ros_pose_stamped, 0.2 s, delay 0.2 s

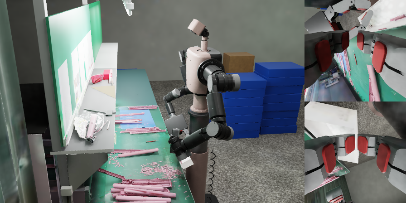R 108 88 6, -24 68 -69, -93 4 36, 9. L 190 127 108, -20 -85 -48, 20 45 -87, 24. Camera 533 1834 1027, -10 -93 -34, -99 11 0
right_pose: {position: {x: 0.1078, y: 0.0882, z: 0.0060}, orientation: {x: -0.585, y: 0.708, z: 0.369, w: 0.138}}
right_gripper: {position: 0.0091}
left_pose: {position: {x: 0.1896, y: 0.1275, z: 0.1078}, orientation: {x: -0.141, y: -0.850, z: 0.506, w: 0.036}}
left_gripper: {position: 0.0239}

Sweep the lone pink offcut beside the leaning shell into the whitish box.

right_pose: {position: {x: 0.1077, y: 0.0887, z: 0.0108}, orientation: {x: -0.585, y: 0.708, z: 0.372, w: 0.138}}
right_gripper: {position: 0.0088}
left_pose: {position: {x: 0.1896, y: 0.1274, z: 0.1078}, orientation: {x: -0.141, y: -0.849, z: 0.507, w: 0.035}}
left_gripper: {position: 0.0235}
